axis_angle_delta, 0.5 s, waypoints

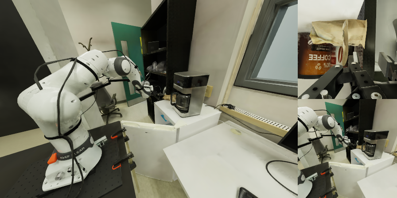R 730 461 244, 92 -1 -38, 0 100 -5, 35. Camera 224 -382 642, 34 84 -42, 91 -40 -7

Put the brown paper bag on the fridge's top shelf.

position: 6.6 0.3 -3.9; rotation: 0.76 0.42 0.50 3.1; gripper: 3.5
